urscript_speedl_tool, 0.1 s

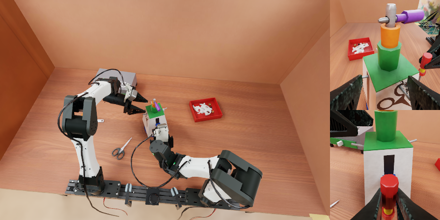R -10 771 392, -18 32 93, 98 -1 19, 17. L -83 725 503, 96 26 -12, -13 1 -99, 58. Camera 920, 2 83 55, 100 -2 0

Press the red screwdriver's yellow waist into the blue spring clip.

speedl(in_tool([0.015, 0.007, -0.005, -0.07, 0.04, 0.06]), a=5) # right
rq_move(247) # right
speedl(in_tool([0.000, 0.000, 0.000, 0.01, 0.02, 0.03]), a=5) # left
rq_move(97) # left
